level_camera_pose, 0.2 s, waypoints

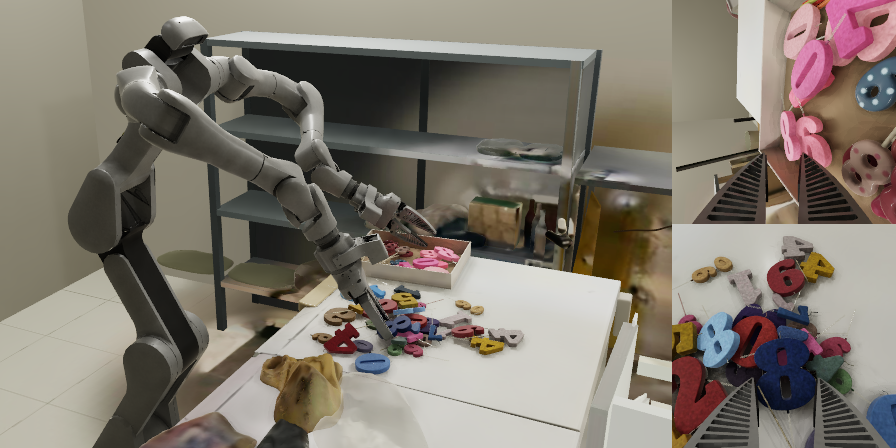R 109 800 1528, 51 86 3, 4 2 -100, 65. L 256 773 2010, 86 49 -16, -49 87 9, 37. Camera 832, 0 34 94, 100 0 0
R527700632551586503504502400065 L564693752586549484451587509037

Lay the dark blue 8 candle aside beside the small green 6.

R527700632551586503504502400059 L564693752586549484451587509038
